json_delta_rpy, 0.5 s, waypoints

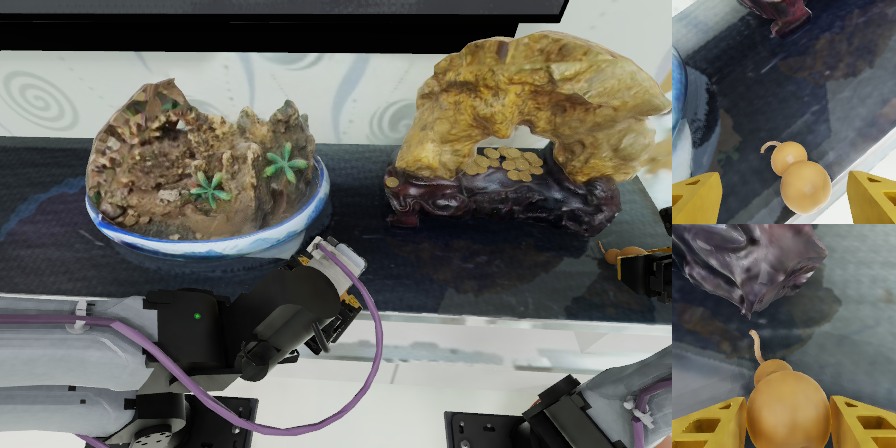R 267 -436 38, 74 20 -64, 28 -96 2, 38. L 176 35 75, 74 -36 -56, -57 -79 -24, 58. Camera -84 -4 546, 62 6 -78, 7 -100 -3

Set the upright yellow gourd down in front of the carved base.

{"right": {"position": {"x": -4.1, "y": 1.1, "z": -4.9}, "rotation": {"roll": 1.8, "pitch": 1.3, "yaw": -0.9}, "grip": 0.35}, "left": {"position": {"x": -17.7, "y": 10.8, "z": -13.5}, "rotation": {"roll": -4.1, "pitch": 11.6, "yaw": 20.2}, "grip": 0.63}}
